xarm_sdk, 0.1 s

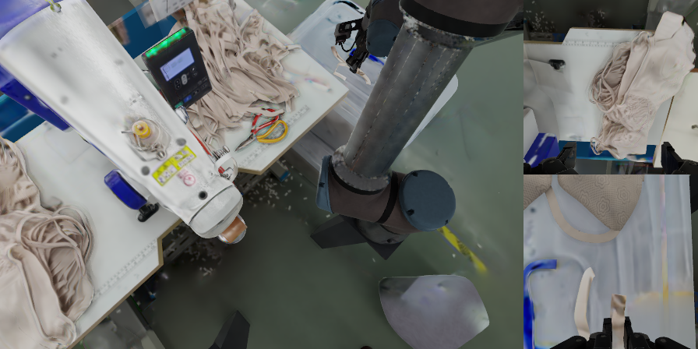R 364 -629 -38, 0 -1 -100, 0 100 -1, 14. L 375 362 418, 48 0 -88, -2 100 -1, 88. Camera 144 8 751, 20 -20 -96, -69 -72 0
right.set_servo_cartesian([363.7, -628.8, -38.1, -179.7, -0.1, -179.9])
right.set_gripper_position(133)
left.set_servo_cartesian([374.6, 361.6, 418.3, -179.3, 28.9, -178.5])
left.set_gripper_position(850)

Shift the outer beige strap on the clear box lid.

right.set_servo_cartesian([352.5, -628.6, -59.0, -179.6, -0.1, -179.9])
right.set_gripper_position(3)
